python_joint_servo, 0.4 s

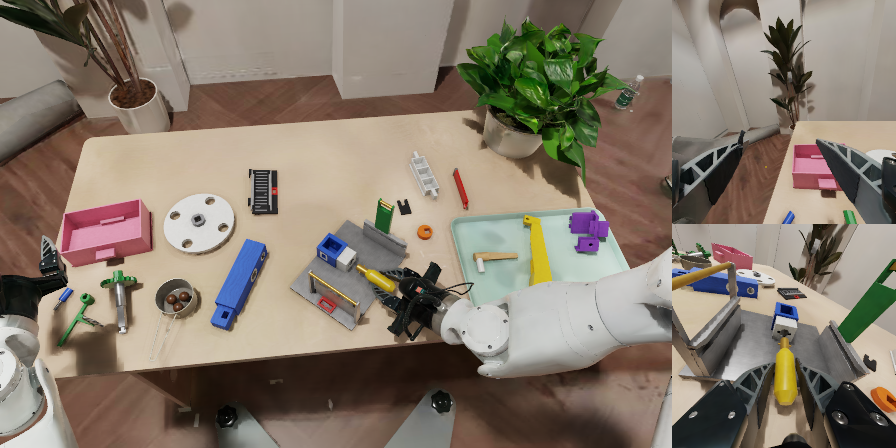R joints 0 -50 -64 -101 68 -28 -29, 440 -93 31, 64 59 -50, 76 -61 25, 24. L joints 104 -76 -125 -111 -10 24 -11, 442 512 206, 92 34 -18, 32 -94 -13, 82. Camera 83 16 816, 53 -2 -85, -5 -100 0
right.servo_j([0.005, -0.880, -1.109, -1.768, 1.193, -0.484, -0.504])
right.gripper.move(0.024)
left.servo_j([1.812, -1.328, -2.189, -1.929, -0.176, 0.415, -0.201])
left.gripper.move(0.082)

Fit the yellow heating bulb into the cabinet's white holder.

right.servo_j([0.000, -0.893, -1.095, -1.760, 1.208, -0.480, -0.502])
right.gripper.move(0.000)
